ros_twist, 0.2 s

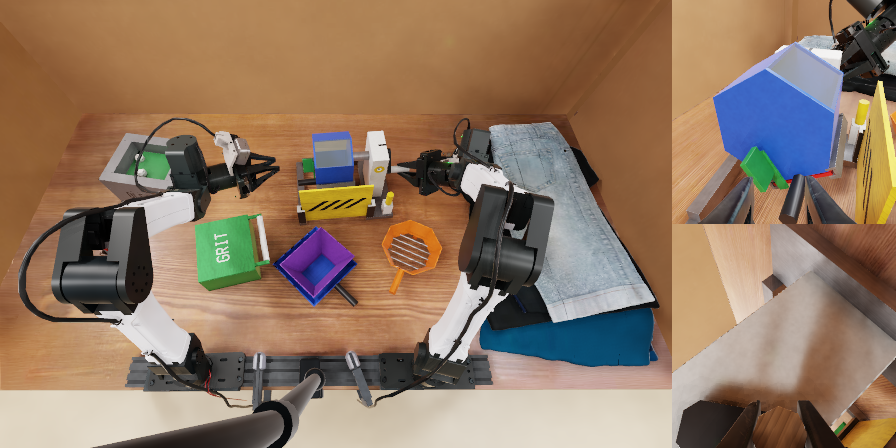R 470 -223 113, 51 70 -50, -65 -6 -75, 18. L 427 97 185, 39 -91 -14, -92 -40 1, 25. Camera -48 -50 805, 46 0 -89, 0 -100 0

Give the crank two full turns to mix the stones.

right_twist: {linear: {x: -0.009, y: 0.002, z: 0.103}, angular: {x: 0.02, y: -0.15, z: 0.07}}
right_gripper: {position: 0.014}
left_twist: {linear: {x: 0.000, y: 0.000, z: 0.000}, angular: {x: 0.00, y: 0.00, z: 0.00}}
left_gripper: {position: 0.026}
